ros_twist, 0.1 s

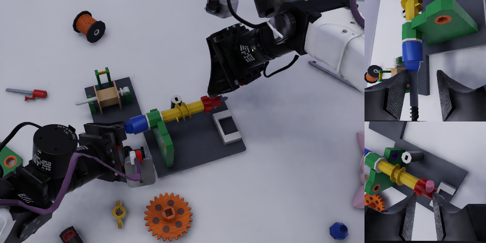R 388 -88 127, 19 58 -79, 64 -69 -35, 24. L 299 84 83, 60 -68 -42, -71 -21 -67, 43. Camera 3 12 706, 47 -5 -88, -1 -100 5

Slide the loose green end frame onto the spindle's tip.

right_twist: {linear: {x: -0.005, y: -0.022, z: 0.023}, angular: {x: 0.00, y: 0.00, z: 0.00}}
right_gripper: {position: 0.024}
left_twist: {linear: {x: -0.043, y: 0.074, z: 0.048}, angular: {x: 0.15, y: -0.02, z: 0.03}}
left_gripper: {position: 0.042}
